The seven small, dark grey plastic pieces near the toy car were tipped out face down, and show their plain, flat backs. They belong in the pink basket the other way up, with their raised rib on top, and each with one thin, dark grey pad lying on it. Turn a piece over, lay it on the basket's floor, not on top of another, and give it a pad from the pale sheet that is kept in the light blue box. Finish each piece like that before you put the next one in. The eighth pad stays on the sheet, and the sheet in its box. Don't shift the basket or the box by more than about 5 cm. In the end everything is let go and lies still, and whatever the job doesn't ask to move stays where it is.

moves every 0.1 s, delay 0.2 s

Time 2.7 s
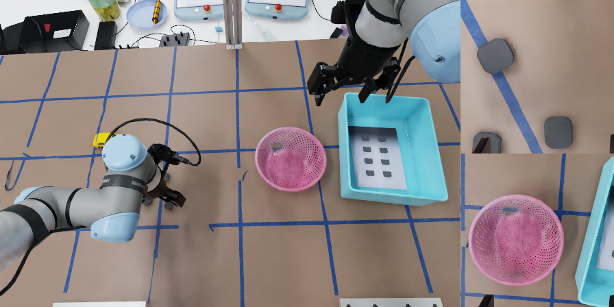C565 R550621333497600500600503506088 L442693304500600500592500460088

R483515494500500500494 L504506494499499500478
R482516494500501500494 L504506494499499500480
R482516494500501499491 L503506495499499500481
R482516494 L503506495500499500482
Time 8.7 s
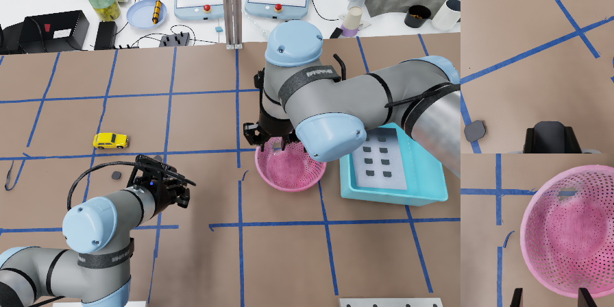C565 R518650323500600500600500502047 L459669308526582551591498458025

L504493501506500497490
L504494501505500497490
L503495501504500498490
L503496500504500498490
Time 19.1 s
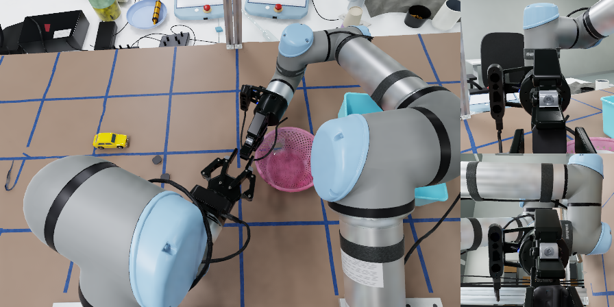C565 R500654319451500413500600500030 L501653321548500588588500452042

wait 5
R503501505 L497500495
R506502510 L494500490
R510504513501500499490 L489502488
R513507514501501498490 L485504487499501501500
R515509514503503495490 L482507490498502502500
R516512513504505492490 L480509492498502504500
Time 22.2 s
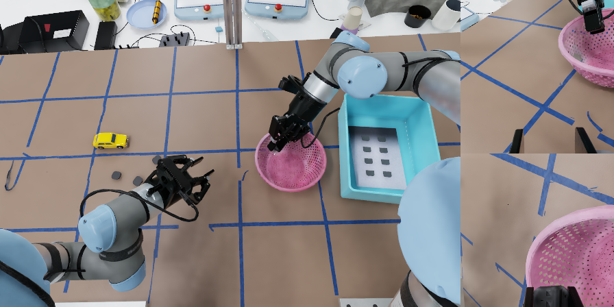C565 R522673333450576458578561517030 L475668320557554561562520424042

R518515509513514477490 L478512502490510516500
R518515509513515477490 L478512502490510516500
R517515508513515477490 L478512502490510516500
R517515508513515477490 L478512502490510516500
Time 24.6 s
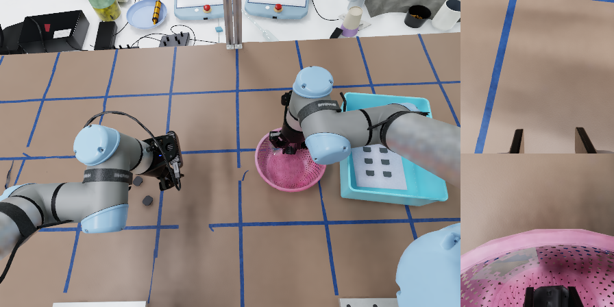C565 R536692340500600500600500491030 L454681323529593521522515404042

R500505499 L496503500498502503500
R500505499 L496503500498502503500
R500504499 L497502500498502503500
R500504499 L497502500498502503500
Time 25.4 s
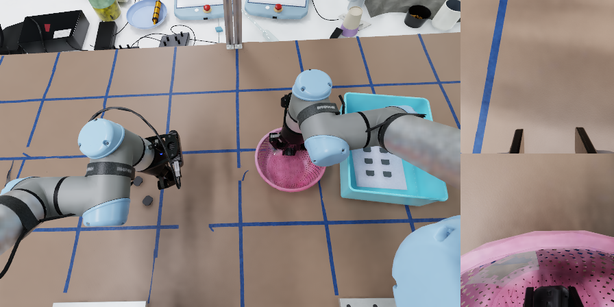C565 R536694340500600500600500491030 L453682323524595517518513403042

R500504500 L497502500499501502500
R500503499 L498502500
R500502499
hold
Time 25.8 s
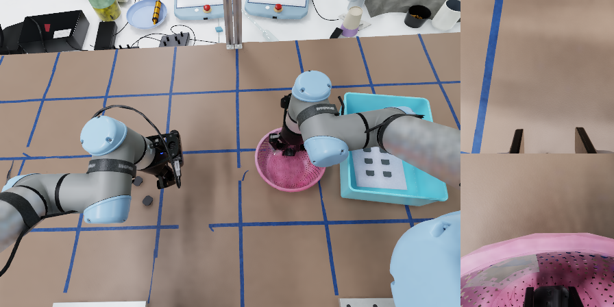C565 R536695340500600500600500491030 L452683323523596516517512402042

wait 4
R500500500 L495503500497503504500
R499501500 L491507500495505508500
R499502500 L487510501493507511500
R499503499 L485512501492507512500
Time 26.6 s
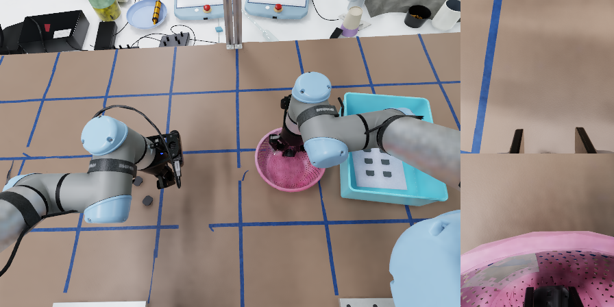C565 R536696340500600500600500490030 L451683323521597515516512402042

R500504499 L485512501492507512500
R500504499 L486512501493507511500
R500504499 L487512500494506510500
R499504500 L488511500495505509500
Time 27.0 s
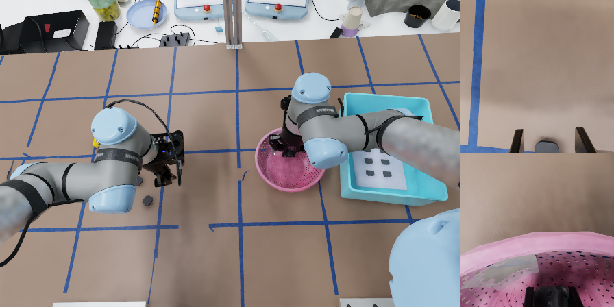C565 R536696340500600500600500490030 L448686323513599508510507401042

R499504500 L489510500496504507500
R499504500 L490510500496503506500
R499504500 L491509500497503505500
R500504500 L492509500497502504500
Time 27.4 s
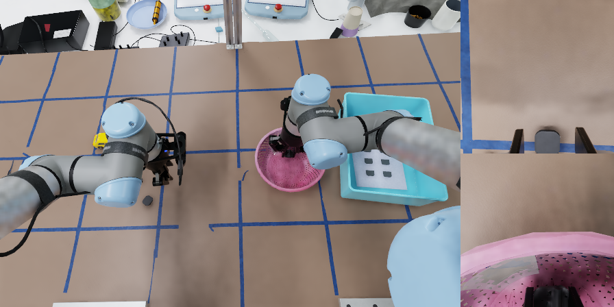C565 R536697339500600500600500490030 L445689323505600503505503400042

R500504500 L493508500498502503500
R500504500 L494508500498501502500
R500503500500500499514 L494507500
R500502500500500499505 L494506501499501501500
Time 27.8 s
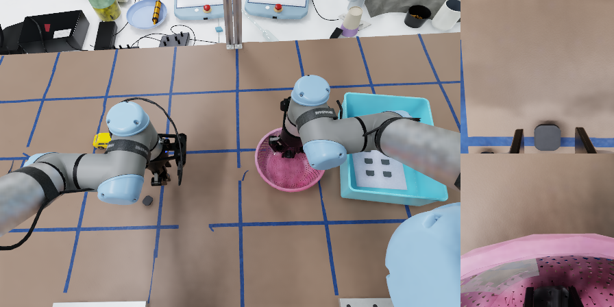C565 R536698339500600500600500490030 L443691323502600501503501400042

R500501500500500500505 L494506501
R499500500500500500505 L495505501
R499494500 L495505501
R499488500 L496505500
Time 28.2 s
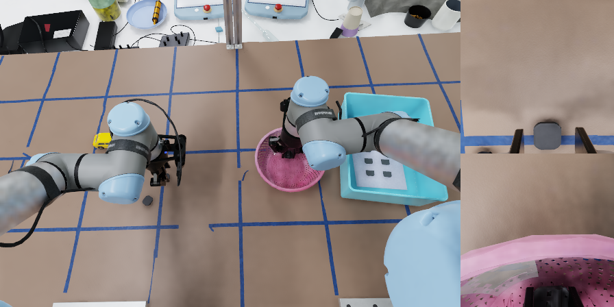C565 R536699339500600500600500490034 L442693323501600500502500400042

R500483499 L496505499
R501478500 L496505499
R504477499 L496504499
R506476499 L497504500
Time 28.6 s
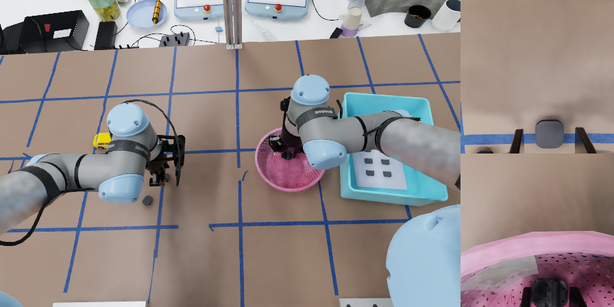C565 R536697339500600499600500490034 L441694324501600500501500400042

R510477498 L497504500
R512478498 L497504500
R514479497 L497504499
R515481496 L497503499
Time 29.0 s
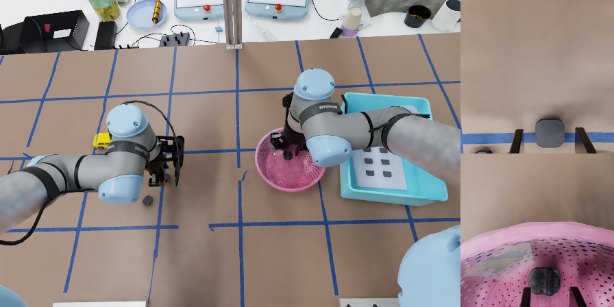C565 R537692339500600500600500490034 L440695324501600500501500400042

R516482496 L497503499
R517482495 L497503499
R517482495 L497504499
R517483495 L497504499
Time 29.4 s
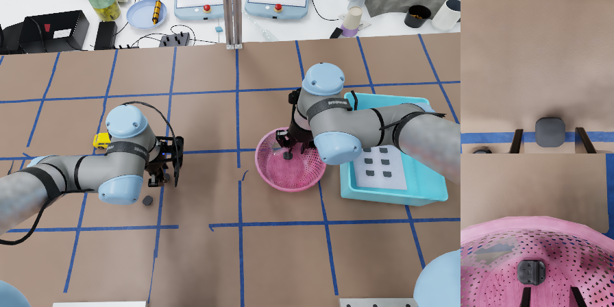C565 R540687338500600500600500490034 L440695324501600500501500400042

R517483495 L497504500
R517483495 L497504500
R518483495 L497503500
R518483495 L497503499
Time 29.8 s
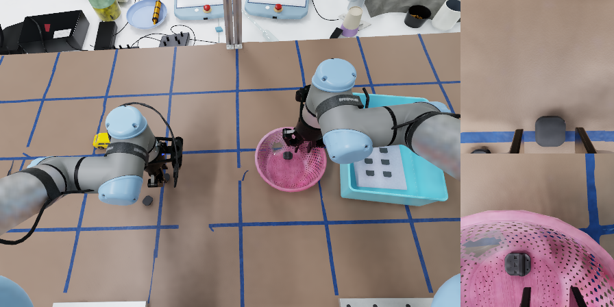C565 R544683337500600500600500490034 L439696324501600500501500400042

R518483495 L497503499
R517482495 L498502499
R517482495 L498502499
R517482495
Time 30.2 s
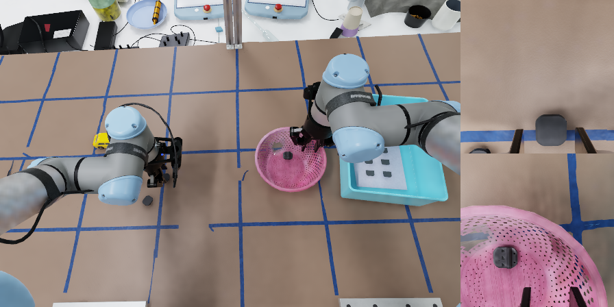C565 R548679336500600500600500490034 L438697324501600500501500400042

R517483495
R518483495
R518483495
R518483495
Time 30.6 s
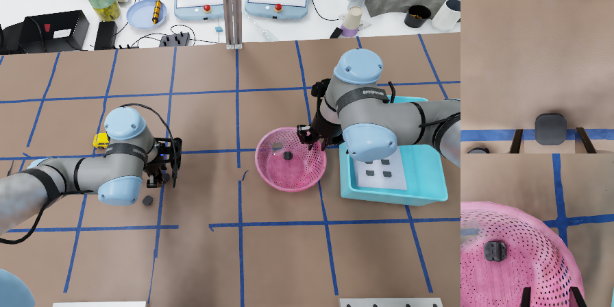C565 R552675335500600500600500490034 L438697324501600500501500400042

R518483495
R517483495
R517483495
R517483495
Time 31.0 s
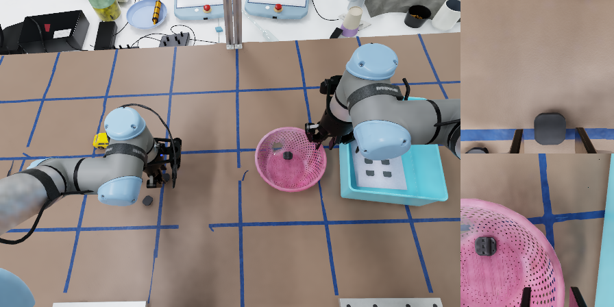C565 R556672333500600500600500490034 L438697323501600500502500400042

R517483495
R518483495500499500500
R518483495
R517483496
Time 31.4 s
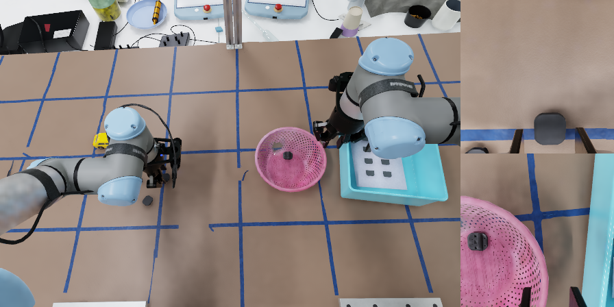C565 R560668332500600500600500490034 L438697323501600500502500400042

R514486497
R513487497
R512487497
R511488497
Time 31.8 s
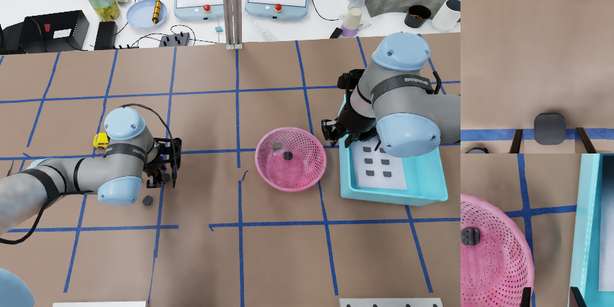C565 R564664331500600499600500491034 L438697323501600500502500400042

R511488498
R510488498
R510489498
R509490498
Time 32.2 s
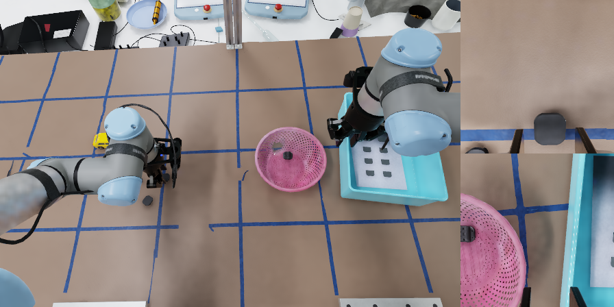C565 R567662330500600499600500491034 L438697323501600500502500400042

R509491498
R508491498
R507492499
R507492499
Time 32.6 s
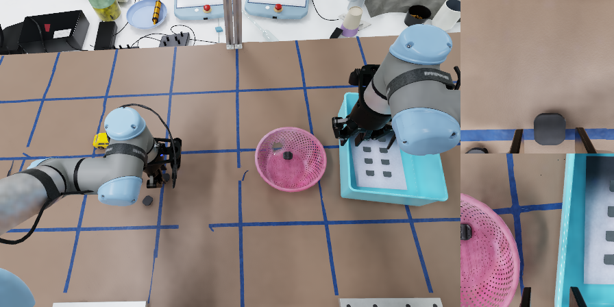C565 R569660330500600499600500491034 L438697323501600500502500400042

R506493499
R506493499
R505494499
R504495499
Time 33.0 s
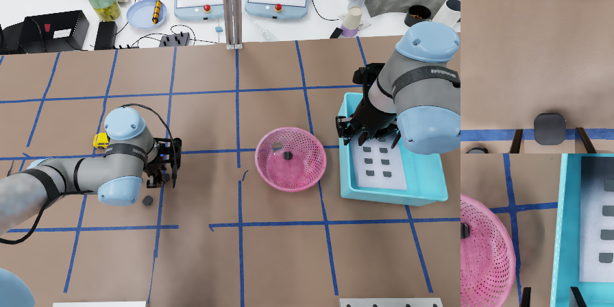C565 R570658329500600499600500491034 L438697323501600500502500400042

R504495500
R504495500
R504495500
R504496500
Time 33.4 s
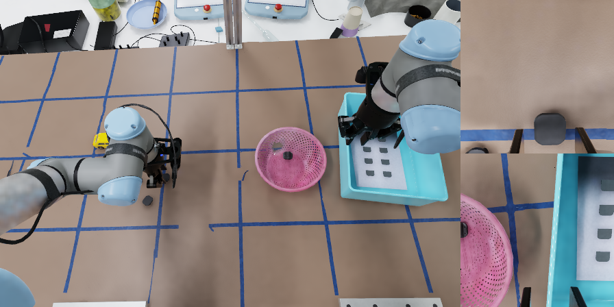C565 R571657329500600499600500491034 L438697323501600500502500400042

R503496499
R503496499
R503496499
R503496500
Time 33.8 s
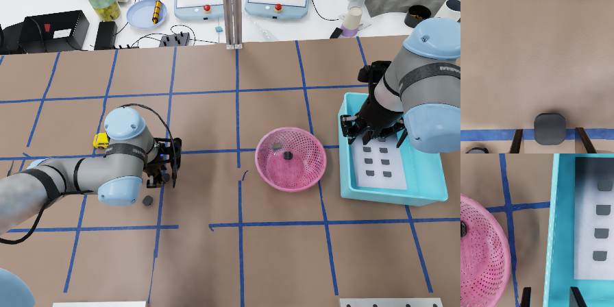C565 R572656329500600500600500491034 L438697323501600500502500400042

R503497500
R503497500
R502497500
R502498500
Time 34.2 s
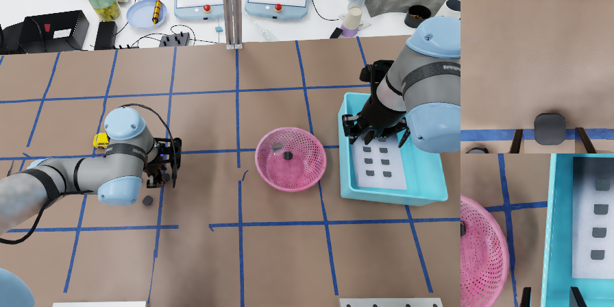C565 R573656329500600500600500491034 L438697323501600500502500400042

R501498500
hold
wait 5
R506510501
R520536503
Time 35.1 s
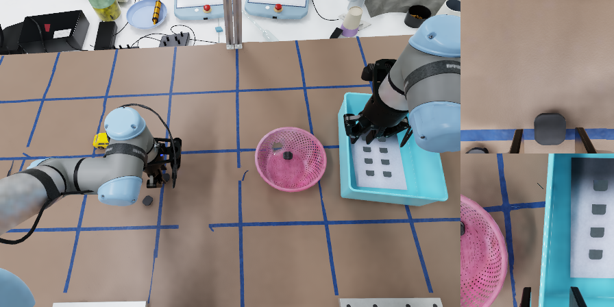C565 R573655329500600500600500491034 L438697323501600500502500400042

R540570502
R557602495
R549588494
R553596484
R549590477
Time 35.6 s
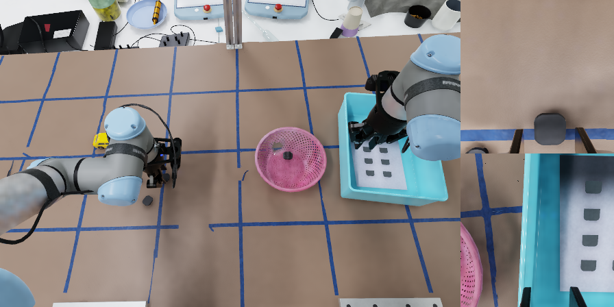C565 R581668330500600500600500491034 L438697323501600500502500400042

R542578476
R529556480
R518535486
R509519491
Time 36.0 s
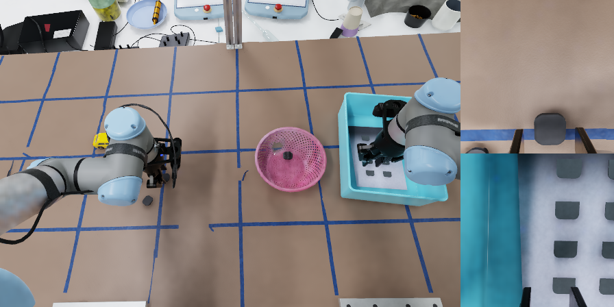C565 R593689326500600500600500491034 L438697323501600500502500400042

R504510495
R501506497
R500504498
R500502498
